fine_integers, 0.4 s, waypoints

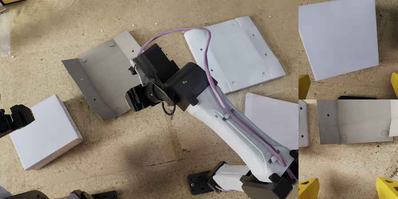R 287 -15 245, 29 37 -88, 37 -90 -25, 63. L 267 370 234, 23 -11 -97, 25 -95 17, 94. Camera 62 6 812, 34 -6 -94, -19 -98 0
28694,-1496,24458,-27323,-4603,-5169,6296,26671,37042,23383,29532,4028,3144,9440

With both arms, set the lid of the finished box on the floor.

30862,14495,20368,-25640,-5405,-4685,6244,26487,41894,17238,28355,5226,1292,9440
